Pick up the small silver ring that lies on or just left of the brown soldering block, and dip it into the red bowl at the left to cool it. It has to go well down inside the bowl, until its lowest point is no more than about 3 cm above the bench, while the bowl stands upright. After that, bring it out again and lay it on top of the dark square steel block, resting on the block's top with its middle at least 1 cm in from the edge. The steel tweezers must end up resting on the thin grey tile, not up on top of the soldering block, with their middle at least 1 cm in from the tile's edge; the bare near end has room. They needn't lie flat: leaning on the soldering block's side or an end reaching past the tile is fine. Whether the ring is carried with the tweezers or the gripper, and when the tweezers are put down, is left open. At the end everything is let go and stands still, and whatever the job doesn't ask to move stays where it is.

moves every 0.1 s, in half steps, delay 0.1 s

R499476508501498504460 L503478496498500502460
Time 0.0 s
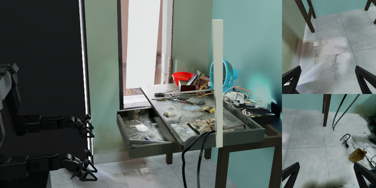C520 R441751616585552502513484402099e325729592 L419755749580556521517512402099e302729736

R499456520503494509460 L503452494497500504460
R505410531503488507465 L511406492496500501465
R511380534503486509486 L522372489496502499486
R517356535503486505500 L530350489497502495500
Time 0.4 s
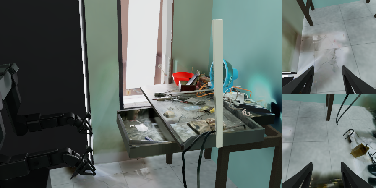C520 R438745619577563506518487403050e328729592 L417750747573565519517510402050e304729737

R514358539505486505500 L527350486494500497500
R510366540505486507500 L520356487494500497500
R508370538503486509500 L521358485494500497500
R506370539503486509500 L519360483494500499500
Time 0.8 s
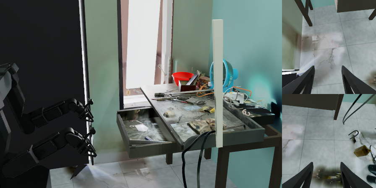C520 R439721626568572515528493404049e342724591 L419727745568572516516507402049e315727739

R502370539503486509500 L522360479494502497500
R489376545505484509500e640340332 L516362474492502497500
R479384531493482509500 L509368471492502501500
R463398514477474506500 L490370496515506506500e590186798
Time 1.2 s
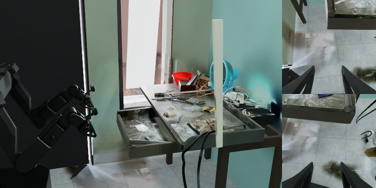C520 R436699636556578528537506407049e364706579 L422704738564576506517493402049e332714749

R454404535479464505500 L476374500517502511500e589166705
R433424554486462510500e562336469 L460378482512502516500e579182616
R433428542485466508500 L452378480511502518500e556214555
R433428530485468504500 L454378487513502510500e529268519
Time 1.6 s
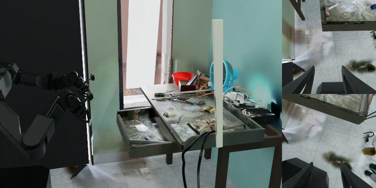C520 R426681643541586530556502418049e382668561 L419683733555583505517495402049e348664784

R427438539489468508500 L458396473509504507500
R441452529491474507500e517404507 L462440474505504509500
R463460518494482501500 L475452478504504503500
R481482505496492499500 L485474481
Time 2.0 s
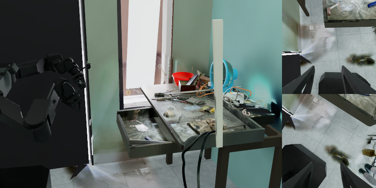C520 R413670650530590531571501430049e387647562 L411665730549587508519499402049e351631785

R491496505e502482502 L494488485503506496500
R495500505e502486502 L496502489
R498496500 L496502489
R498496500 L496502489
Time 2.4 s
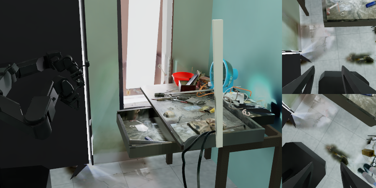C520 R411670651529591531573500432049e387644562 L410662730549587508518499402049e351627785

R498496500 L495502491
R498496500 L497502491
L499500496
hold
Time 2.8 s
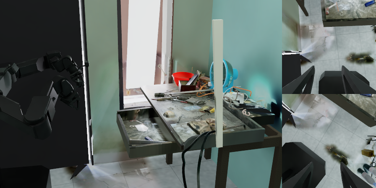C520 R411669651529590531573500432049e387644562 L410662729549587507517499401049e351627784

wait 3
B505500500
B510500500
B515500500
B519500500
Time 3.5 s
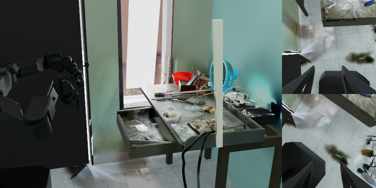C520 R412669651529590531573500432049e388643562 L410662728549587507516499401049e352627784

B520500500
B521500500
B520500500
B520500499
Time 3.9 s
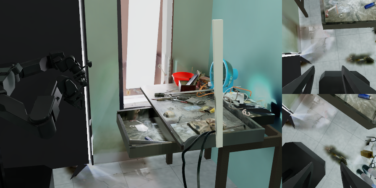C520 R416669652529590531573500432049e392643563 L415662729549587507516499401049e357627785

B520500499
B520500500
B520500500
B520500500
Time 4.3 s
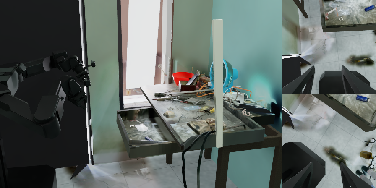C520 R421669652529590531573500432049e397643563 L420662730549587507516499401049e362627786

B520500500
B520500500
B521500499
B521500499
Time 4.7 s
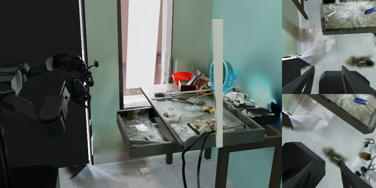C520 R426669653529590531573500432049e402643564 L425662731549587507516499401049e366627787

B521500500
B520500500
B520500500
B520500500
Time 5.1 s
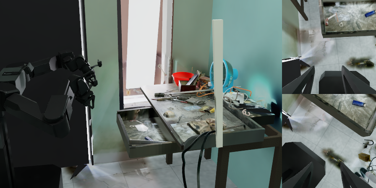C520 R431669654529590531573500432049e407643565 L430662731549587507516499401049e371627787

B520500499
B520500499
B520500500
B520500500
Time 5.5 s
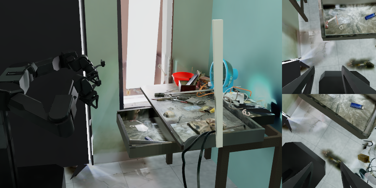C520 R436669655529590531573500432049e412643566 L434662732549587507516499401049e376627788

B520500500
B520500499
B520500499
B521500499
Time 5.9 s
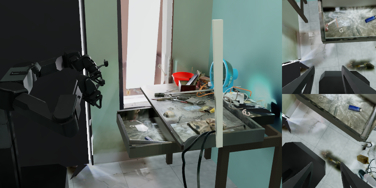C520 R441669655529590531573500432049e416643566 L439662733549587507516499401049e381627789

B521500500
B521500500
B520500499
B520500499
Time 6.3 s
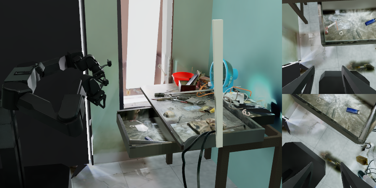C520 R445669656529590531573500432049e421643567 L444662734549587507516499401049e386627790

B520500500
B520500500
B520500499
B520500499
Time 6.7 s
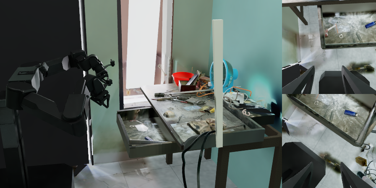C520 R450669657529590531573500432049e426643568 L449662734549587507516499401049e391627790

B520500499
B520500500
B520500500
B520499500
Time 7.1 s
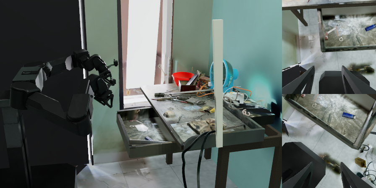C520 R455669657529590531573500432049e431643568 L454662735549587507516499401049e396627791

B520499499
B521499499
B521499500
B521499500
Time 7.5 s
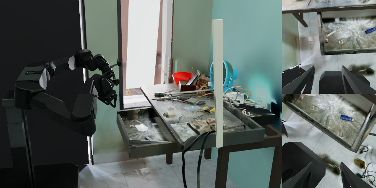C520 R460669658529590531573500432049e435643569 L459662735549587507516499401049e401627792

B520499500
B520499499
B520499499
B520499499
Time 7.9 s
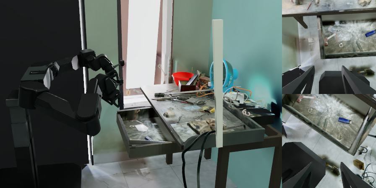C520 R465669659529590531573500432049e440643570 L464662736549587507516499401049e406627792

B520499499
B520499499
B520499500
B520499500
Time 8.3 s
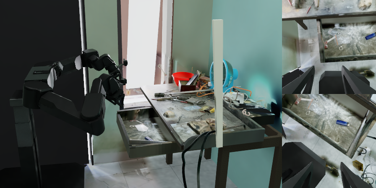C520 R470669659529590531573500431049e445643570 L469662737549587507516499401049e411627793

B520499500
B520499500
B521499499
B521499499
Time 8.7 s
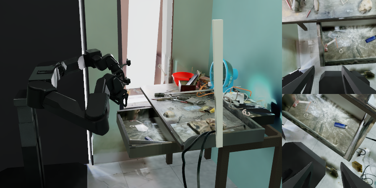C520 R474669660529590531573500431049e450643571 L473662737549587507516499401049e416627794

B521499499
B520499500
B520499500
B520499499
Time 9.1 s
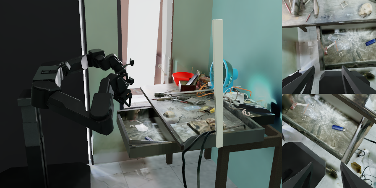C520 R479669660530590531573500431049e455643572 L478662738549587507515499401049e421627794

B520499499
B520499500
B520499500
B520499500
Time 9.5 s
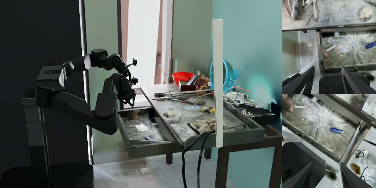C520 R484669661530590531573500431049e459643572 L483662739549587507515499401049e426627795

B520499499
B520499499
B520499500
B521499500
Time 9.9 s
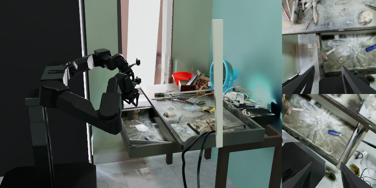C520 R489669662530590531573500431049e464643573 L488662739549587507515499401049e430627796

B521499499
B521499499
B520499500
B520499500
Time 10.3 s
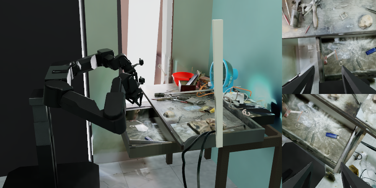C520 R494669662530590531573500431049e469643574 L493662740549587507515499401049e435627796

B520499499
B520499499
B520499499
B520499499
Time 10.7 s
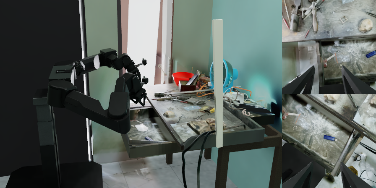C520 R499669663530590531573500431049e474643574 L498662741549587507515499401049e440627797

B520499500
B520499500
B520499500
B521499500
